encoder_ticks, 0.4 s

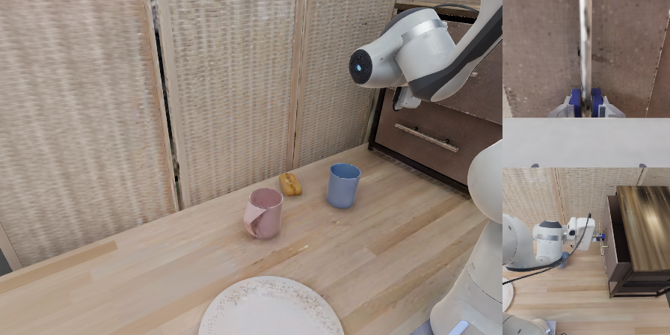R joints -15 -9 -5 -147 -101 108 94, 384 -334 351, 0 -99 -12, 0 12 -99, 11. Camera -80 513 567, 72 -46 -52, -53 -85 0
1872,1946,1992,371,894,3281,3117,11

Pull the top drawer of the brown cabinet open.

1942,1900,2069,323,1014,3201,3109,0
